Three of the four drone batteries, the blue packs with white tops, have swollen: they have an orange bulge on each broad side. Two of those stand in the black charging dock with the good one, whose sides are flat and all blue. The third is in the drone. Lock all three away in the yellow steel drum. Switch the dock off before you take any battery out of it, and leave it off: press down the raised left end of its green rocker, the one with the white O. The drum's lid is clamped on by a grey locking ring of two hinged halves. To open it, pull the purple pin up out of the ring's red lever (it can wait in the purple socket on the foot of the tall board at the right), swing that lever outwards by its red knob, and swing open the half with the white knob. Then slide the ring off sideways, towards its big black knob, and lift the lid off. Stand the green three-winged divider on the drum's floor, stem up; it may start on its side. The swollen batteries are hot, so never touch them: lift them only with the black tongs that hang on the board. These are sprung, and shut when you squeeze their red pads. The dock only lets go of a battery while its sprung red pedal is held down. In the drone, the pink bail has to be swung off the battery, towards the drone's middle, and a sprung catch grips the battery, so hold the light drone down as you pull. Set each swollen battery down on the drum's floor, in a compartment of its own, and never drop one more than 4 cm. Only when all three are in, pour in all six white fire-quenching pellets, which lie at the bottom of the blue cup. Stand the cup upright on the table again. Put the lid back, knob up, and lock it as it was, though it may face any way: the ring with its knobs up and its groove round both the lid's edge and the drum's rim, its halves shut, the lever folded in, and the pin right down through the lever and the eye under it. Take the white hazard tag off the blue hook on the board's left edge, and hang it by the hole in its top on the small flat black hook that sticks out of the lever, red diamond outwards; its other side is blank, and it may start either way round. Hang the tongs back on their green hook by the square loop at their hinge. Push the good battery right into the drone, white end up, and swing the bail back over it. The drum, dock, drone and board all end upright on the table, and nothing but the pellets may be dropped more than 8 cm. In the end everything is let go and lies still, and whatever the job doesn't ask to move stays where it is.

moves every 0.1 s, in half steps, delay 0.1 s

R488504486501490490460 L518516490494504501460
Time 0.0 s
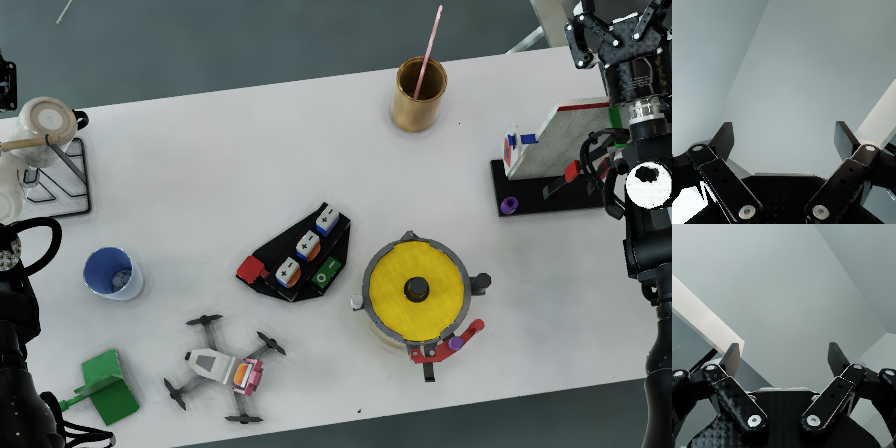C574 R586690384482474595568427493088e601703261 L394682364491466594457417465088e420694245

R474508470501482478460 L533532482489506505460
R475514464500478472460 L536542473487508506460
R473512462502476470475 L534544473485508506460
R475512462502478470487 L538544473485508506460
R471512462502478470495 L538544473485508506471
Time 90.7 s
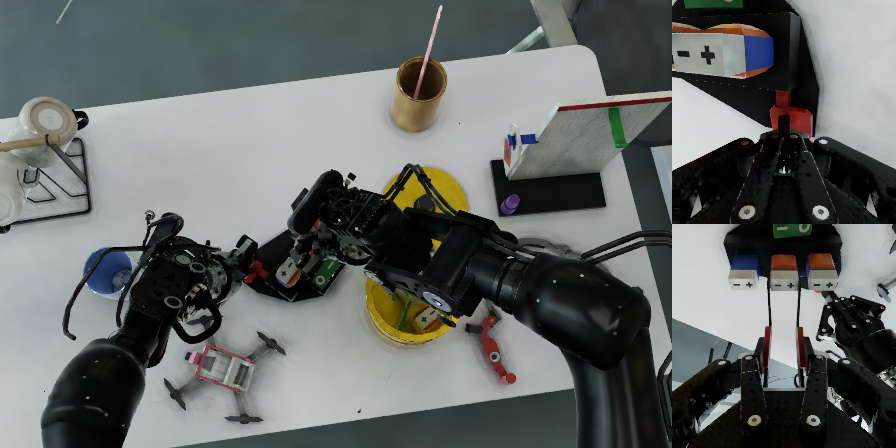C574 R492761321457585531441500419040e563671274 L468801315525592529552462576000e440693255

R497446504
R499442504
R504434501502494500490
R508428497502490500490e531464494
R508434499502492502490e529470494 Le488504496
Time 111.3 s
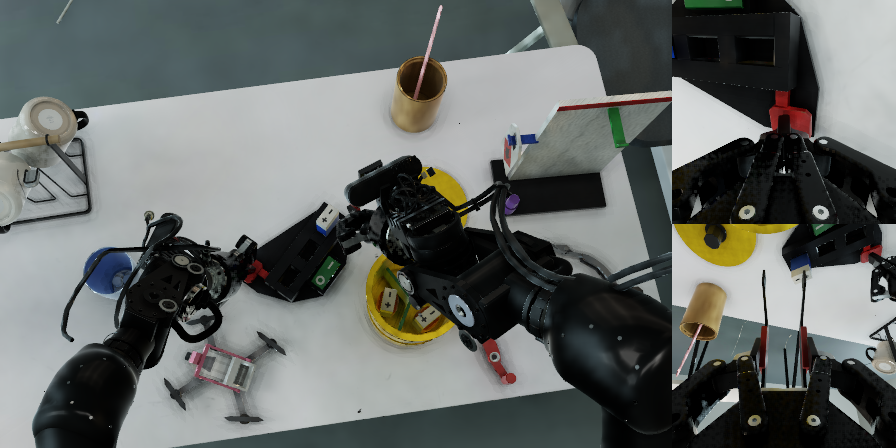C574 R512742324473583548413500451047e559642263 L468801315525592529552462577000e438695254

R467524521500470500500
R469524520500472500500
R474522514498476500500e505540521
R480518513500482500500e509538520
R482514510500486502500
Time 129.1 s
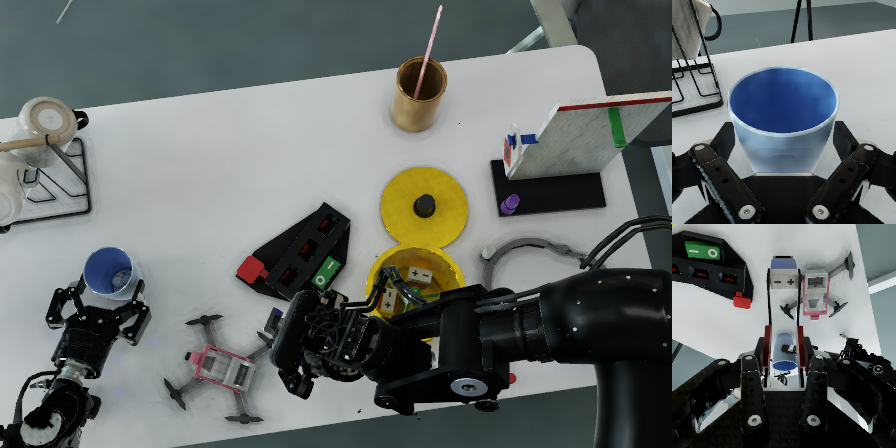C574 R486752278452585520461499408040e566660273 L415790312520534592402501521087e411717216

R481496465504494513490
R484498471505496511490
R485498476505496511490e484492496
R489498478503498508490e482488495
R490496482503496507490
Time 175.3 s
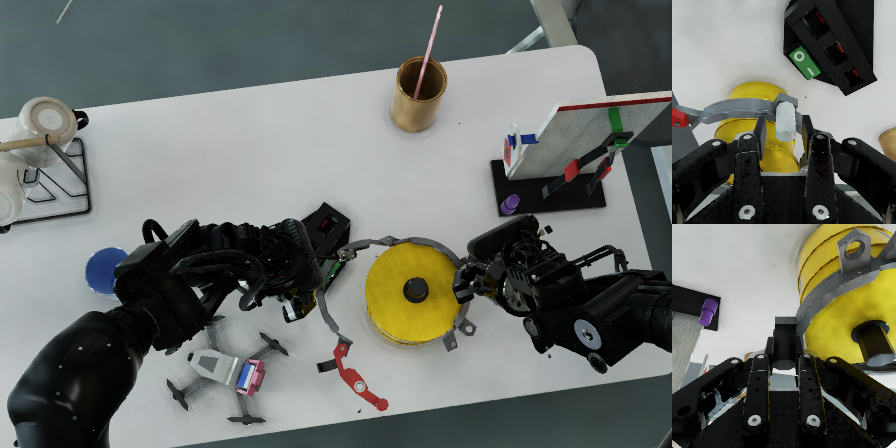C574 R553767309480589542410500456023e590653267 L495767302541591510525499403035e444667257

hold
hold
hold
hold
L500500500500500500464
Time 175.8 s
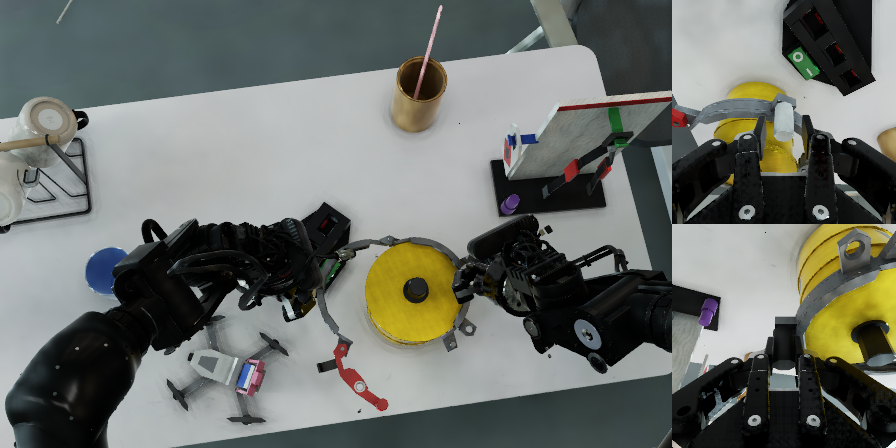C574 R553767309480589542410500456023e590653267 L495767302541591511526500403035e443667257

L500500500500500500464
L500500500500500500479
L502500500500500500483
L502500500500500500483
L500500500500500500483
L510500485500486500490
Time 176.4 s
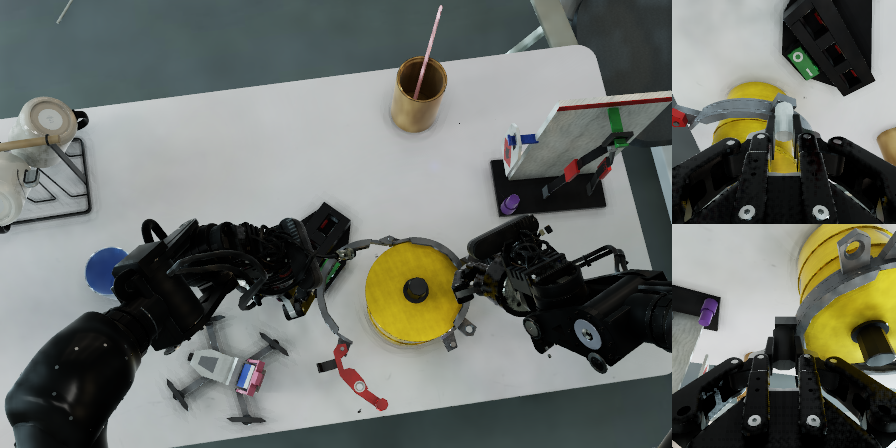C574 R553767309480589542410500456023e590653267 L495767302541591511526500403018e443667257

L518498472500472500490
L524494463500468500490
L525494463500466500490
L529494464500464500490
L533496466500464500490
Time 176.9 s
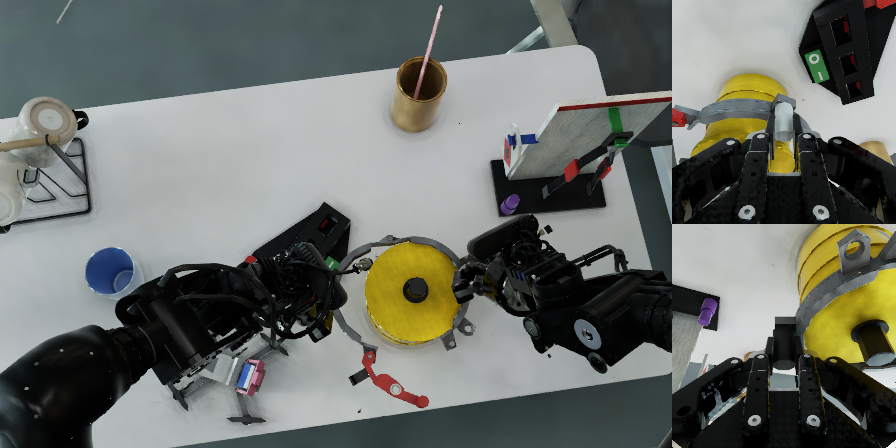C574 R553767309479588542410500456023e590653267 L500767296535591522552500415018e441664256

L535496471500468500490
L536498473500470498490e509518505
L533498479500474498490e511520506
L531500482500476498490
L528498486500482498490
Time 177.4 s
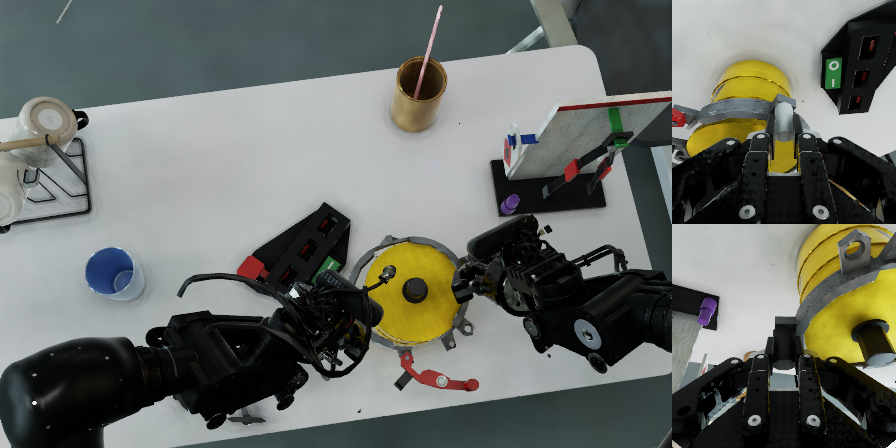C574 R553767309479588542410500456023e590653267 L507767290527591531575501434018e443666257

L524498487500486498490
L522498489500488500490
L520500491500488500490e538486501
L519500493500490498490e540480500
L519496495502492500490
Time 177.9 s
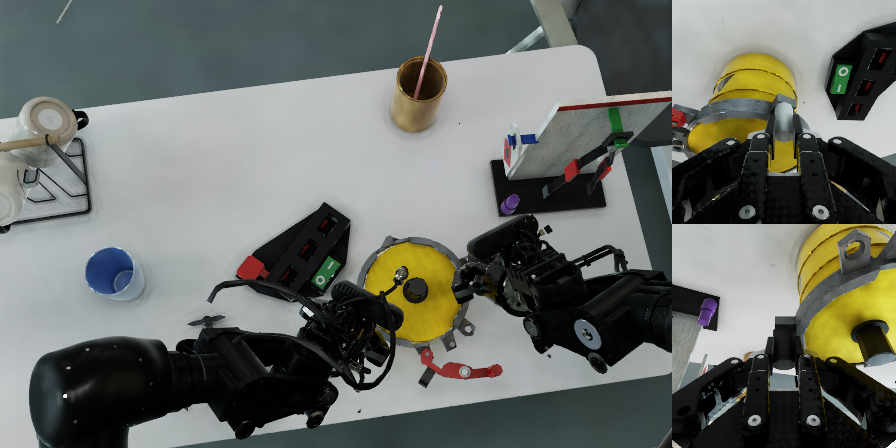C574 R553767309479588542410500456023e590653267 L512767288522591535584500446018e449666258

L519496495502490500490
L519498495500490500490
L513498496e525486497
L508498497e519484497
L506498499
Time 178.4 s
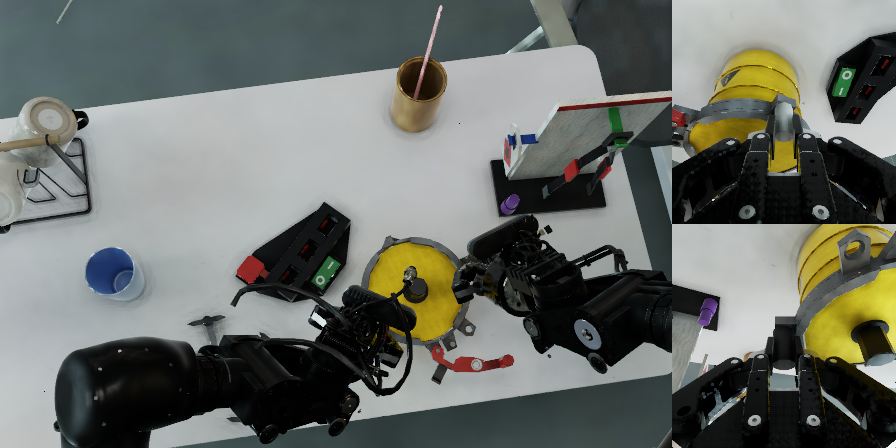C574 R553767309479588542410500456023e590653267 L514767287519591537588501453018e455665258

L506498499
L506498499
L506498499
L504498499
L504498499
L504498499
L504498501
L504500501
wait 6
R498500500500500500514
R498500500500500500513
R498500500500500500511
R507504497
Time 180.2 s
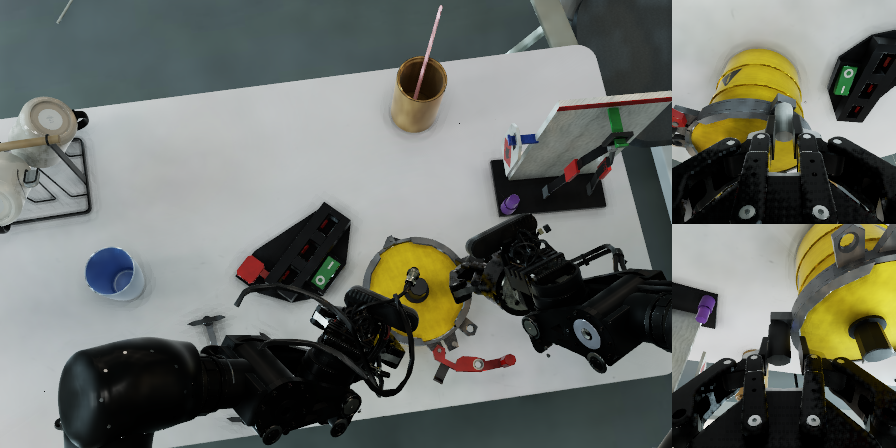C574 R552766310479588542410499456034e590653267 L515767287519591537588501452018e456664258

R507478497
R507452495
R511454477493502495500
R519468452483504492500
R519482440479506491500
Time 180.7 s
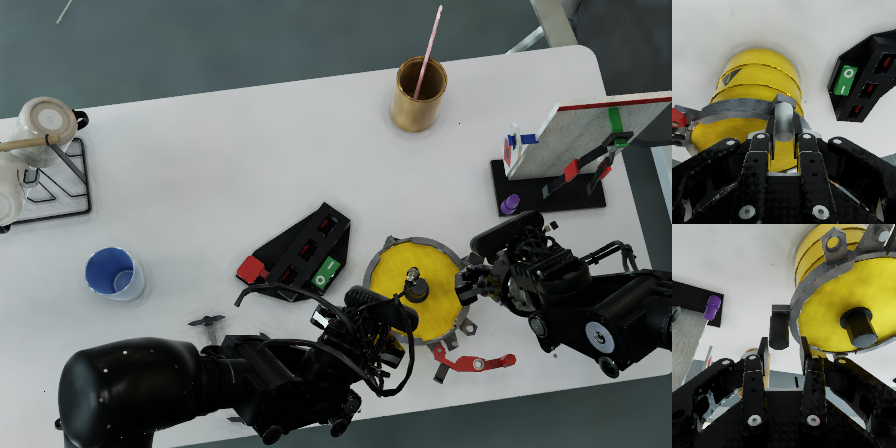C574 R554759305482591538410500457035e591647264 L515767287519591537588501452018e456664258

R519492440481506491500
R521498436479504489500
R522498434477504489500
R520498434479504489500
R520498434479506489500e507494493
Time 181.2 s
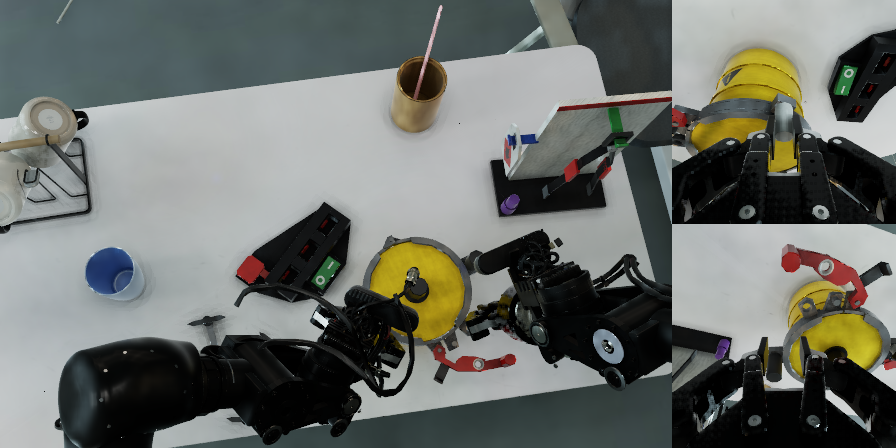C574 R559758288491598520408499462035e591641260 L515767287519591537588501452018e456664258

R519500438479504491500e505496495
R516500442479504493500
R515504452483504492500
R514508462487502492500
R512518475493500495500
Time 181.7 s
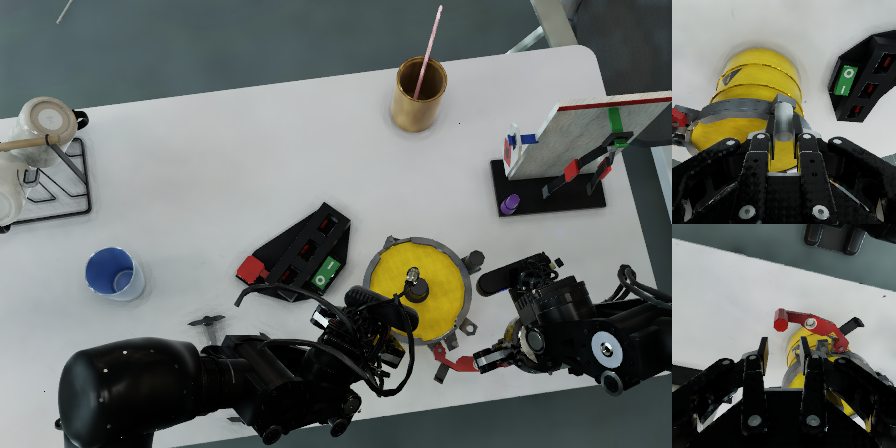C574 R562758274499600503406500466035e591640259 L515767287519591537588501452018e456664258

R508526487
R505526493
R503522494
R502518498
R500516498
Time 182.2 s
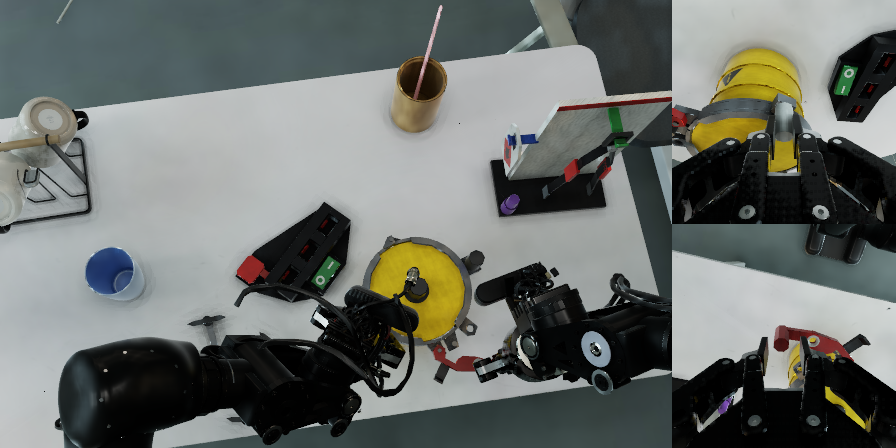C574 R564763272501600501406501466035e589643262 L515767287519591537588501452018e456664258

R500516498
R500516498
R502514498
R502514498
R500510498
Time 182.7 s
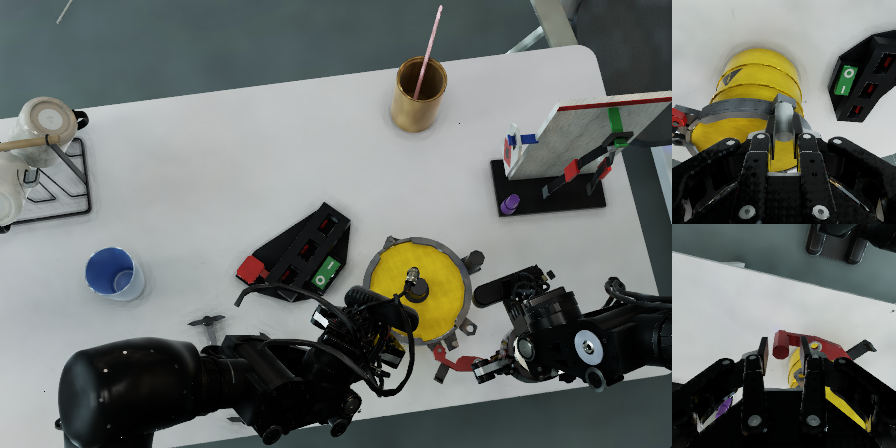C574 R564767272501600501406501465035e588645264 L515767287520591537588500452018e456664258

R500504498
hold
hold
hold
R502502500498502500465
R502502500498502500465
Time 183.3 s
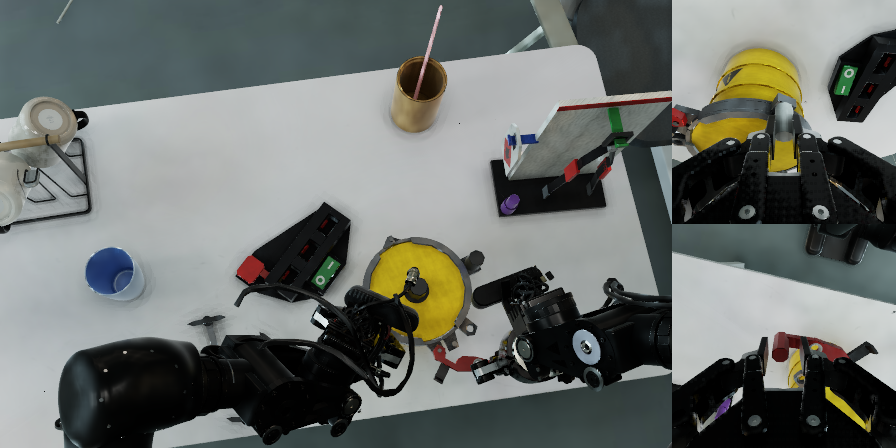C574 R564767272501600501406501466028e588646265 L515767287519591537588501452018e456664258

R500500498500500500478
R496500499500500502483
R498500500500500502484
R498500500500500502483
R498500512500486500490
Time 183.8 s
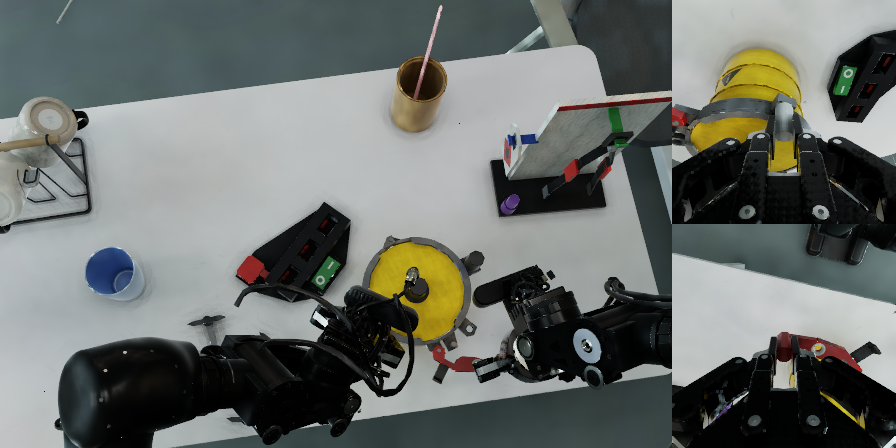C574 R564768272501600501406501466017e588646265 L515767287519591537588501452018e456664258

R501500524500470500490
R500500530500464500490
R497500532500464500490
R495500532500464500490
R493500531500462500490
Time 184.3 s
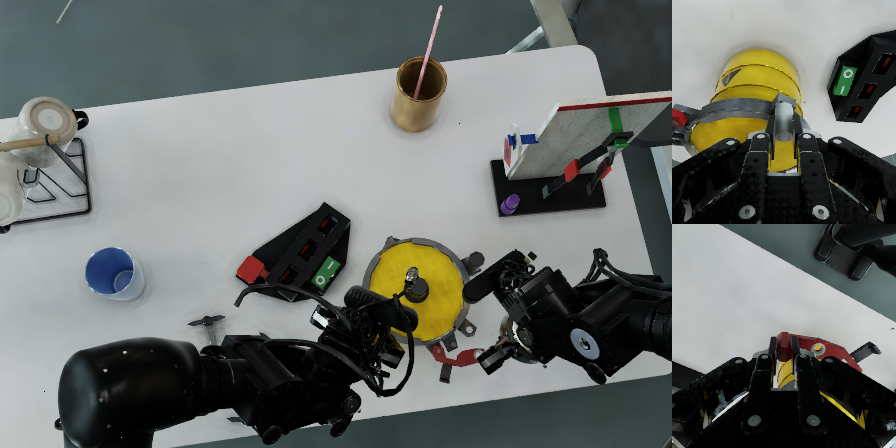C574 R564767279501600501420501441017e587647265 L515767287519591537588501452018e456664258

R491500531500462500490
R490500531500464500490
R488500529500466500490
R486500526500466500490
R487500522500470500490
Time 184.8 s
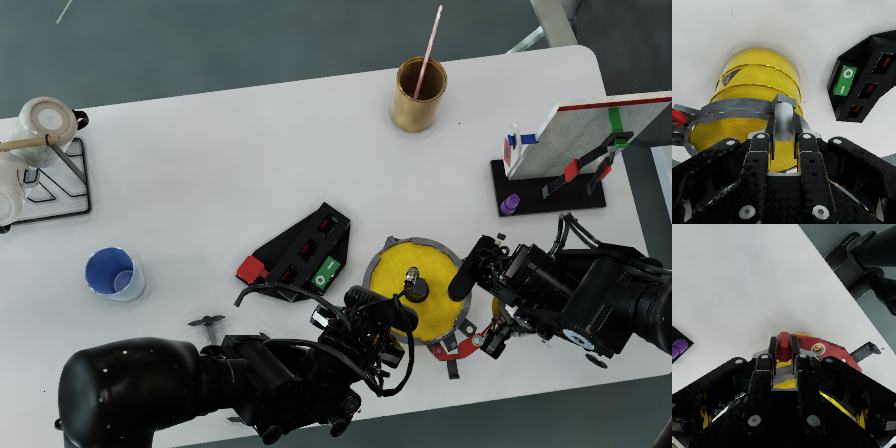C574 R562767287500600501445501417017e584649267 L515767287519591537588501452018e456664258

R487500518500476500490e495510505
R490500515500480500490e497510506
R490502511498484500490
R493502507500492500490
R493502507500490500490
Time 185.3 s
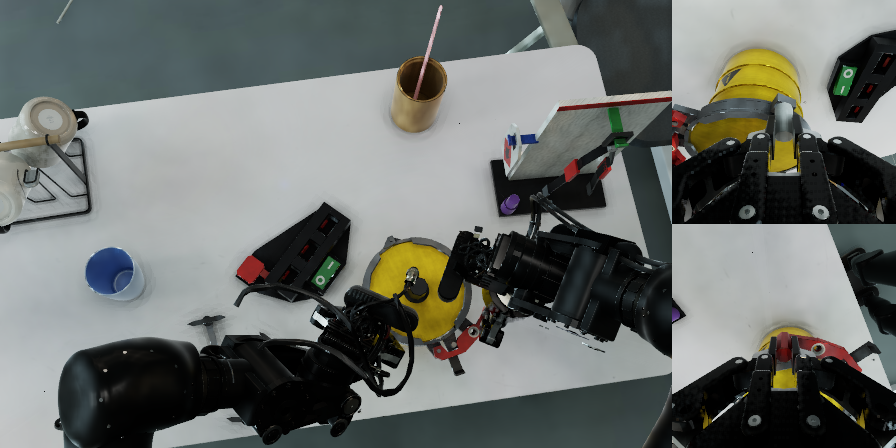C574 R559767291501600501462501408017e582650268 L515767287519591537588501452018e456664258

R491500509500486500490
R490500511500484500490
R490500511500484502490
R493500505500492502490
R495500503
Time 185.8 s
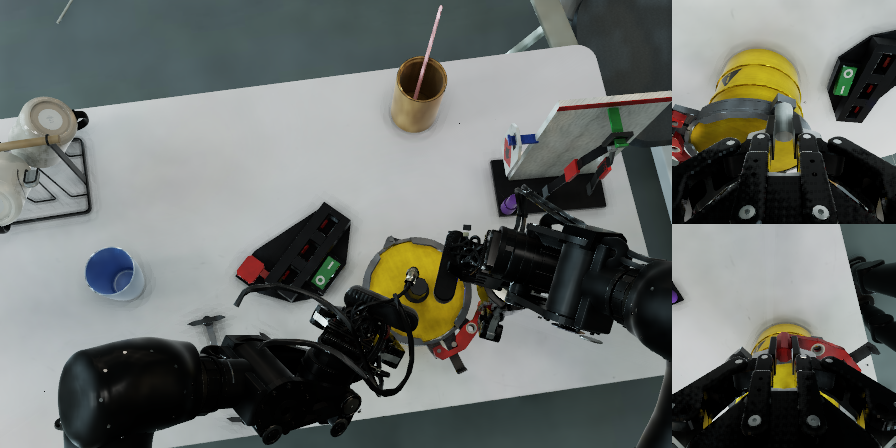C574 R558767293500600500473500404017e580651269 L515767287519591537588501452018e456664258

R496500501
R496502501
R496502501
R496500501
R496500501
R496500501
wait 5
R496500501500498500515 L500498500502500498514
R496500501500498500515 L500498500502500498513
R498500502500500500512 L498500500500500500510
R508500503 L492502501e508490497
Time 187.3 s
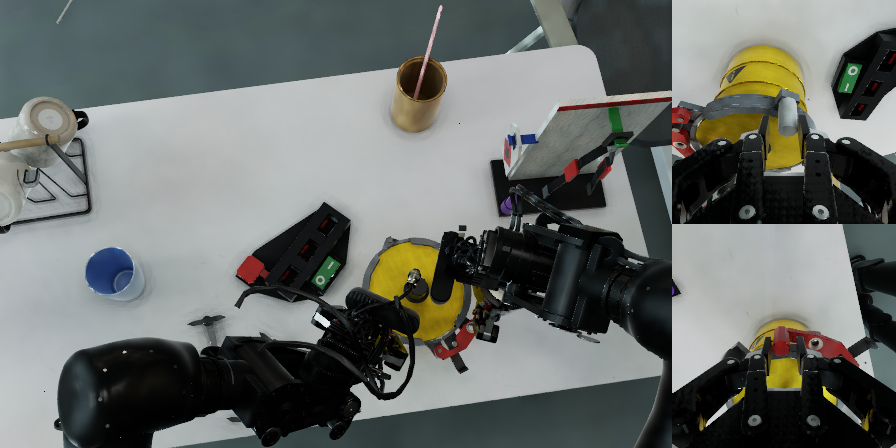C574 R556767293499600500475500403029e579650269 L516766286521590537587500452029e456663257

R508474501 L493486503e509474493
R506450501 L499466504
R509444523507512505500 L498456500
R518448543511524508500 L496452501
R527460554513530510500 L480460501e497446481
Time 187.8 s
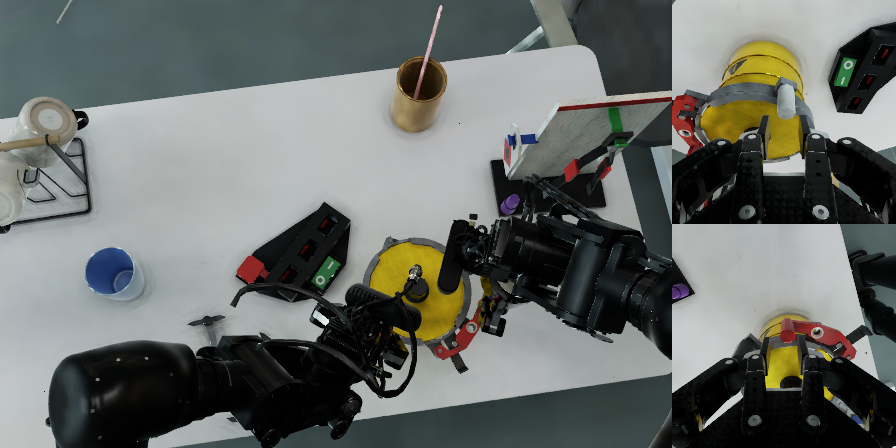C574 R558759296498600503469502405031e582646266 L516760286520591537588500452029e456658256

R526470560513532510500 L464468499e491446478
R529482563513534510500 L454476499
R529488563515532510500 L452486497
R530500559513532510500 L450492495
R528508559512534512500 L450492495e476472482
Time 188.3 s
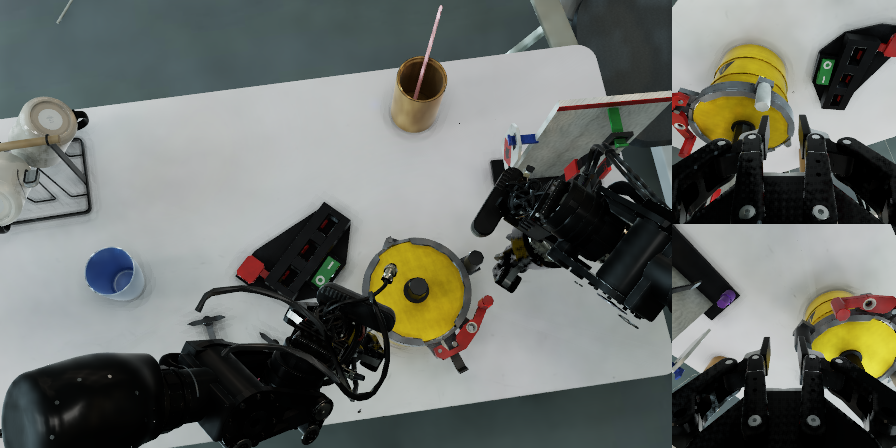C574 R564753311491598516442508419031e590646263 L506754285520591537587500451029e451648252

R526520556512534512500 L452492495e480470481
R527530552511532510500 L456490498
R524540546511532510500 L462492499
R522546544513532510500 L464494497
R521552537511532510500 L468494495
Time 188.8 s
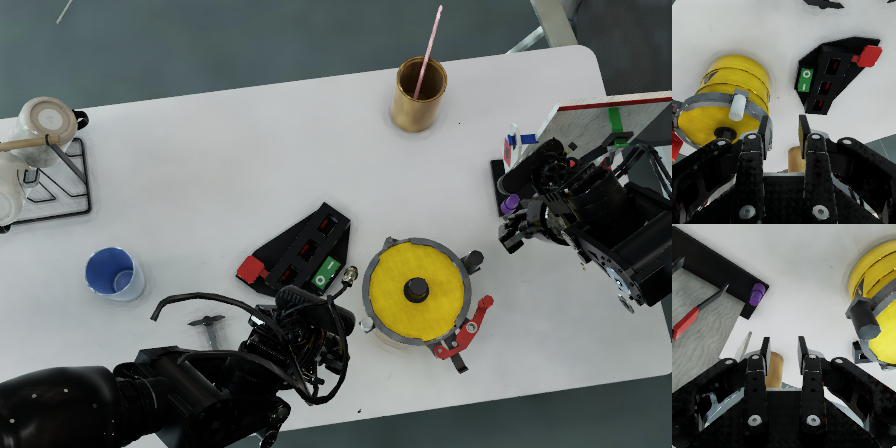C574 R569759325488594531420509441031e594654266 L496752284520591537587501451029e444644249

R519556535510532512500 L470494496
R516554529511528510500e511556510 L474496496e494484489
R517552525509526507500 L479498495e497486490
R515544520507524507500 L482496497
R512538518505518505500 L482496497
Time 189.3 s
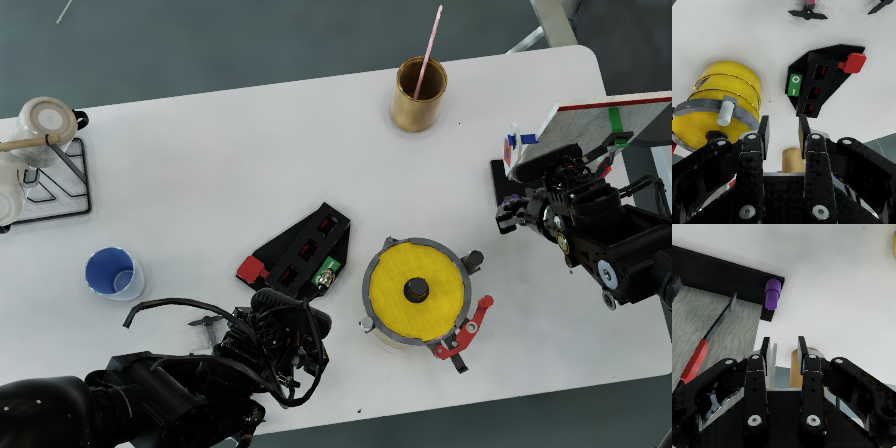C574 R574772334489589544406506466031e596666269 L490751283520591537588500452029e441641246

R506530515505514505500 L484498498
R506526513503512505500 L486498496
R505520509503510505500 L486498496
R505518509504510503500 L488500496
R505516507502508502500 L488500496
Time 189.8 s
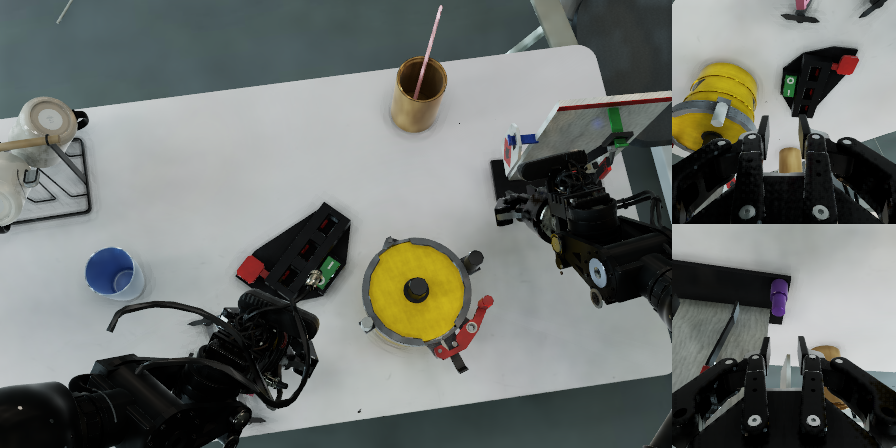C574 R575778338491586550402503478031e595673270 L487751283520590538588501452029e438640245

R501514506502506502500 L488500496
R501512506502506502500 L488498496
R501512506502506502500 L488498496
R503512508504506503500 L488500496
R503514507504506501500 L486500496
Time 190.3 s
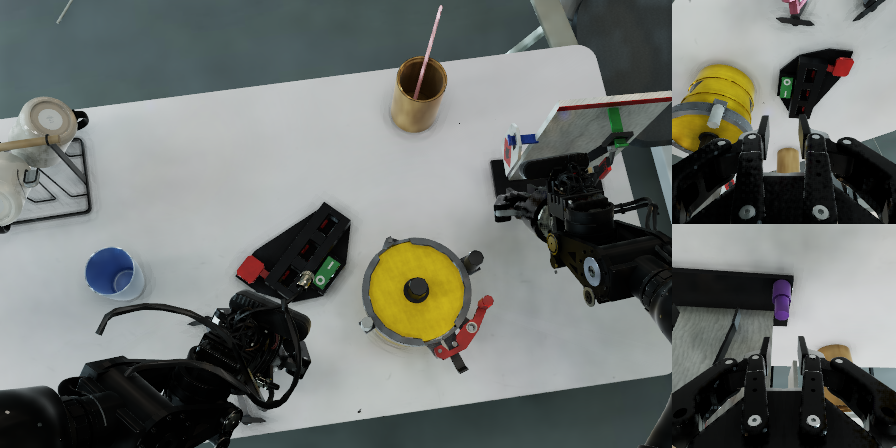C574 R576781340492585552401501484031e594677270 L484750283520590538588501452029e437640244

R502510502 L490500497
L496500497
hold
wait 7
R500512500
R500526500
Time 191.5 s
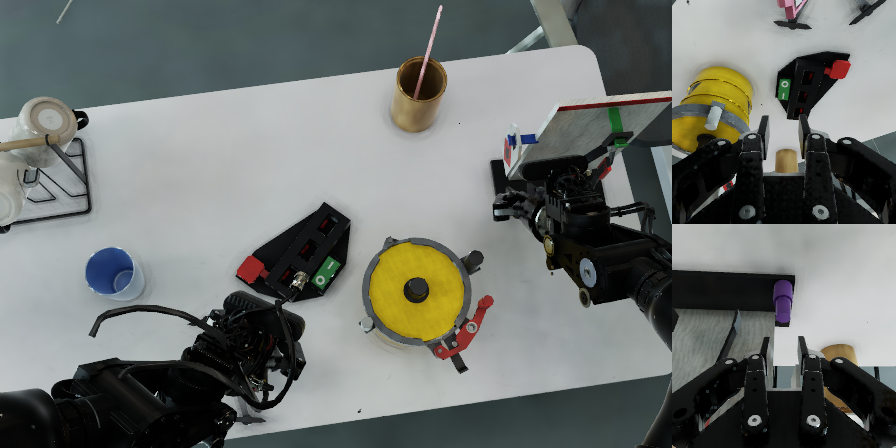C574 R577783341494584553401501487031e594679271 L483750283520591537588500452029e436639243

R498530498
R498526498
R498520500
R498518500
R498514500
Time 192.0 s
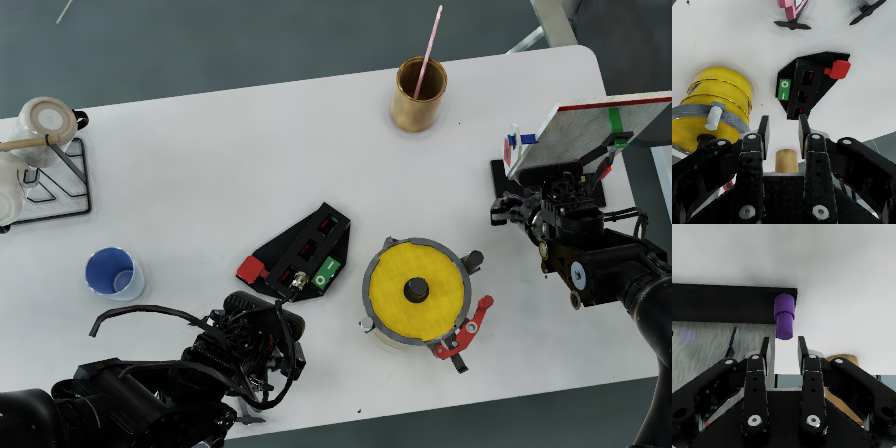C574 R577789341494585553401501487031e592684271 L483750282520591537588500452029e436639243

R498514500
R498514500
R498514500
R498512500
R498512500
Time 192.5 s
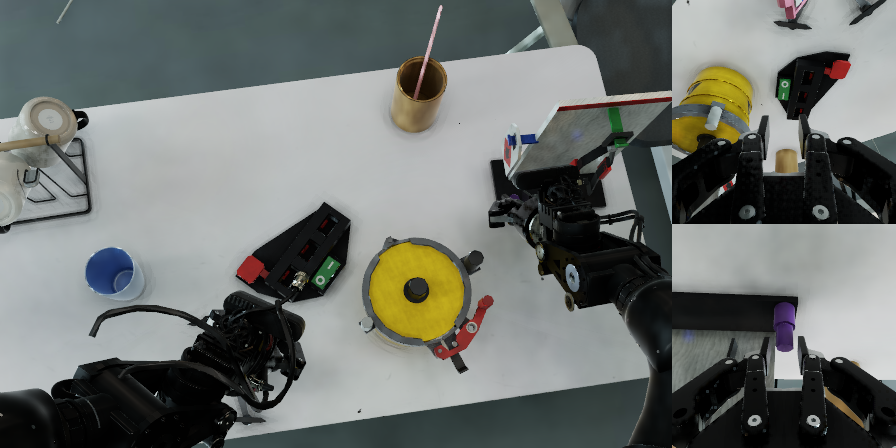C574 R577792341494584553401501487031e591687271 L483750282520591537588500452029e436639243

R498508500
R498504500
hold
hold
hold
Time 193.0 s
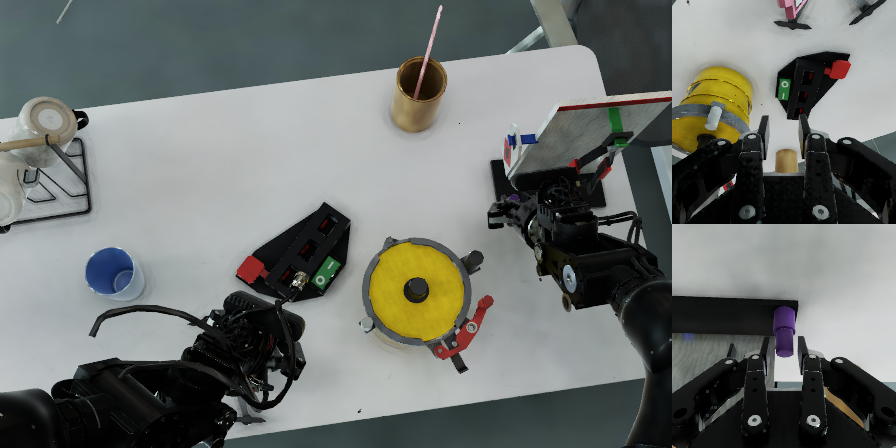C574 R577794341494584553401501487031e590689271 L483750282520591537588500452029e436639243

R498500500498500502469
R498500500498500502469
R500498500500500500482
R498500498500500500483
R500500500500500500483
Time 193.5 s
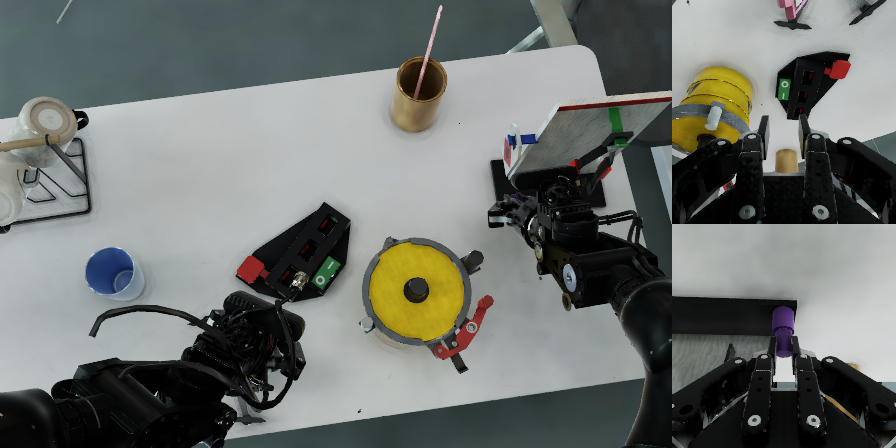C574 R577794341493585553401501487018e590688271 L483750282520591537588500452029e436639243

hold
R500484500
R500470500
R500464500
R500462500
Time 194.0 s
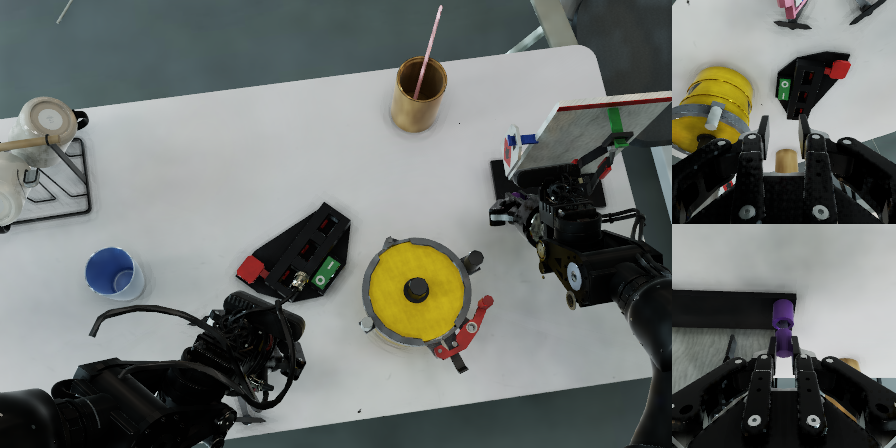C574 R577790341493585553401500487018e592685271 L483750282520591537588500452029e436639243

R500448498
R501434496500496500490
R503436476502488500490
R502444456502482498490
R502454446500480500490
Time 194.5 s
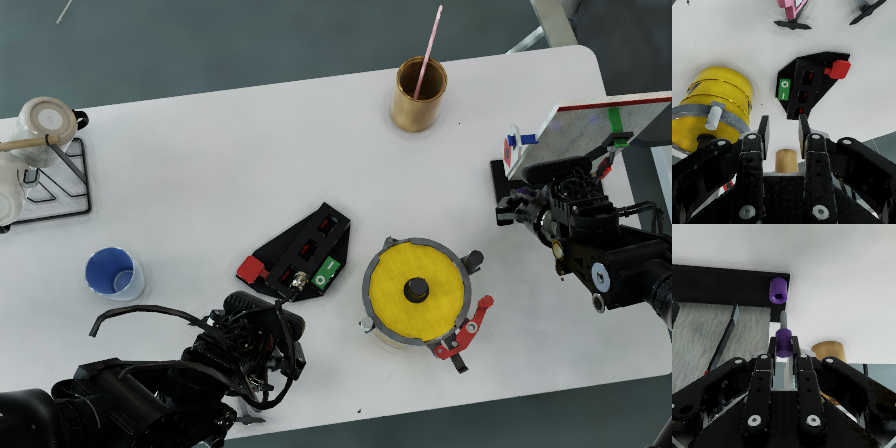C574 R575777336490585552402500480018e598672269 L483750282520591537588500452029e436639243

R499454449502480500490
R501456448502480500490
R499456447502478502490
R499456447502478502490
R499458449502480500490
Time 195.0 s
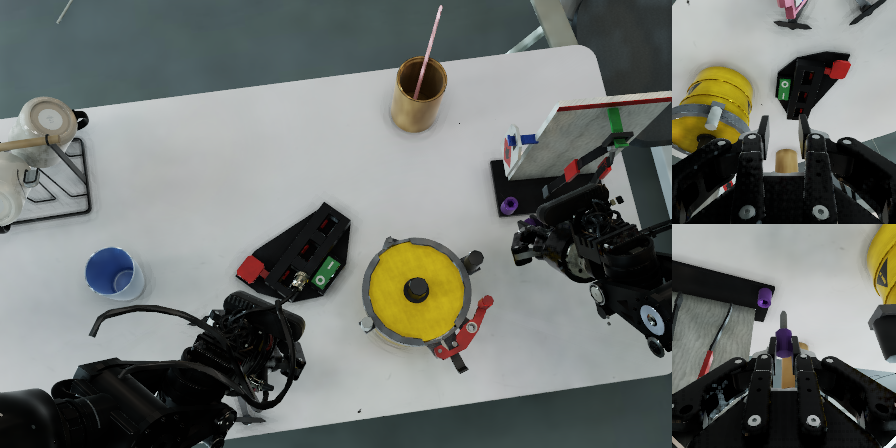C574 R575766322479585549409501459018e608660260 L483750282520591537588500452029e436639243

R497458449500480500490
R496458447500480502490e544478446
R496458447502480502490e547484440
R496458447502480502490
R490462446502480502490
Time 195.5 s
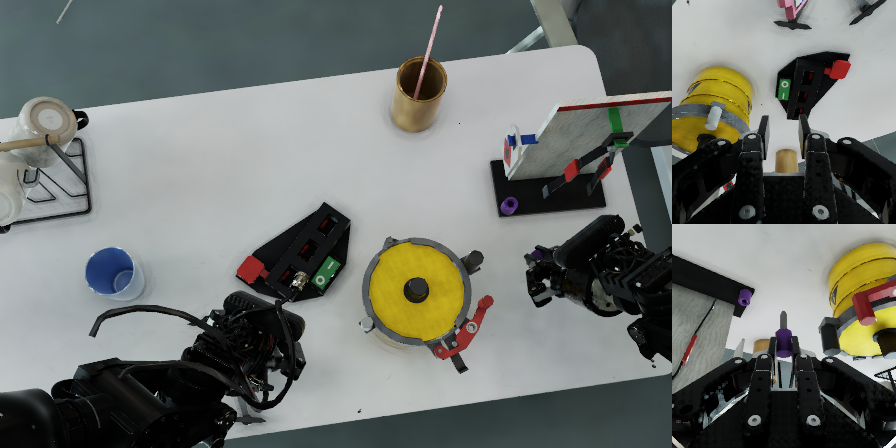C574 R574757307470585543419501441018e617654248 L483750282520591537588500452029e436639243

R485464447502480502490
R475472446502478502490
R467478449502478502490
R458492454500478500490
R453500461500478500490
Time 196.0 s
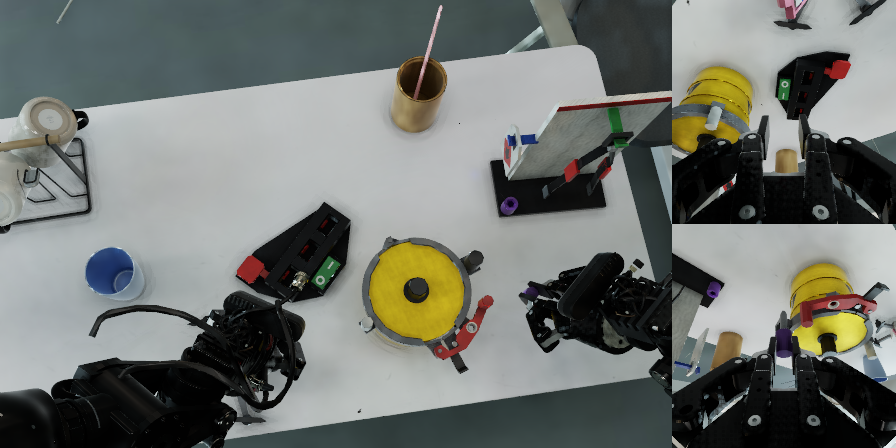C574 R568750293461585536433501426018e624653237 L483750282520591537588500452029e436639243

R458508472502482500490
R465512479500486500490
R470514484500488500490
R473512490500488500490
R479512491500490500490
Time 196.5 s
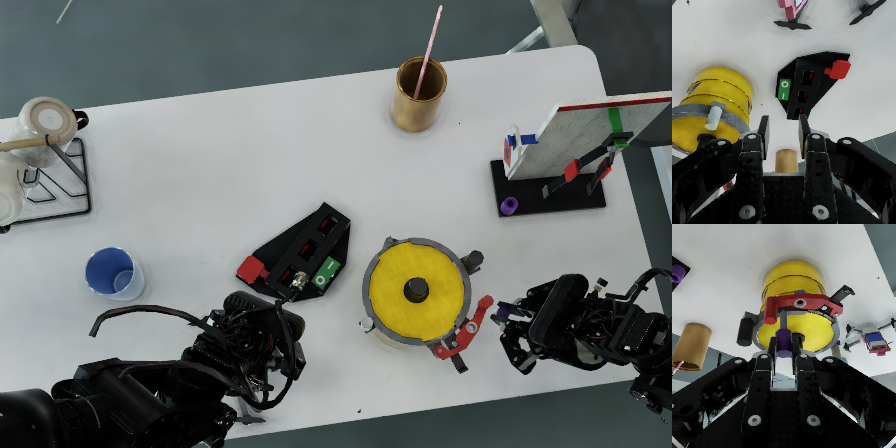C574 R558752287456584531444501417018e621652242 L483750282520591537588500452029e436639243

R482510495500492500490
R486510496
R488508498500496500490
R488508498500494500490
R488508498
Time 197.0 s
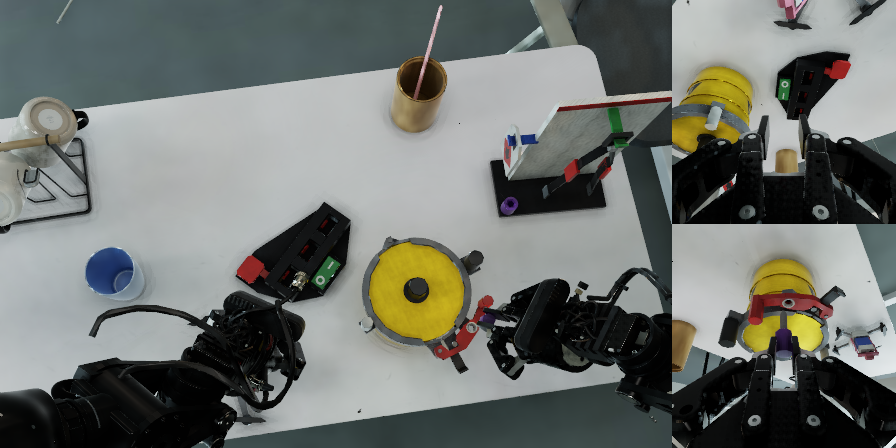C574 R554754285454584528450501414018e618652246 L483750282520591537588500452029e436639243

R488506498500496500490e497508510
R486506496500494500490e497510510
R494506497
hold
hold
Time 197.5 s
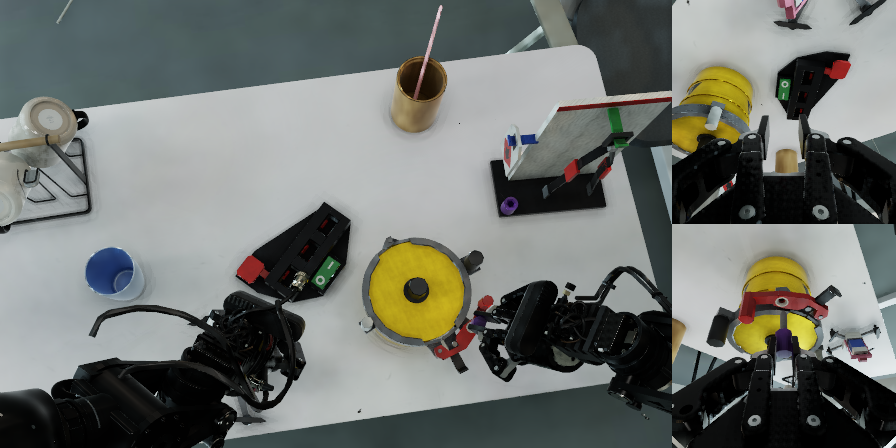C574 R551756285453585526453501412018e616653249 L483750282520591537588500452029e436639243

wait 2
R502508502
R502514502
R502518500
R502516500
R500516500
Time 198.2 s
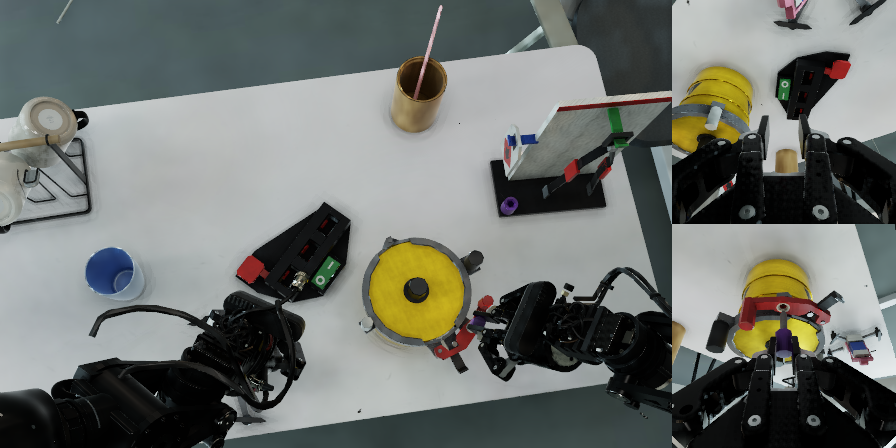C574 R552758285453584526453501412018e616654251 L483750282520591537588500452029e436639243

R500516500
R500518500
R500518502
R500518500
R500516500
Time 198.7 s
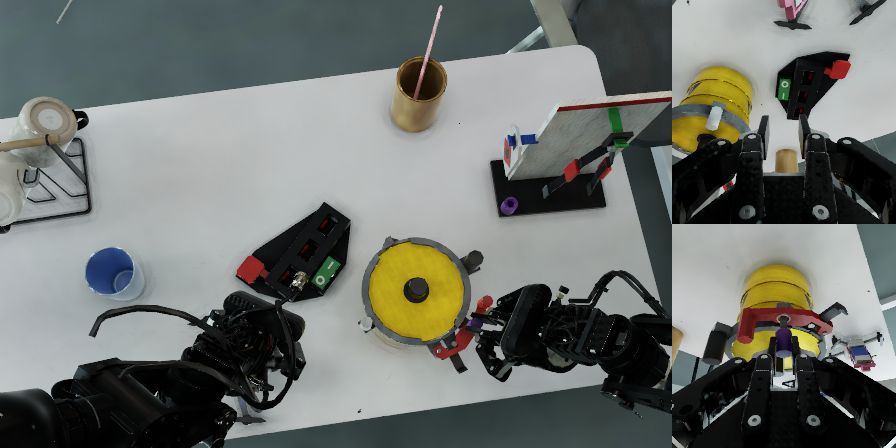C574 R551763285453584526453501412018e614656253 L483750282520591537588500452029e436639243

R500514502
R500514502
R500514502
R500514500
R500510500
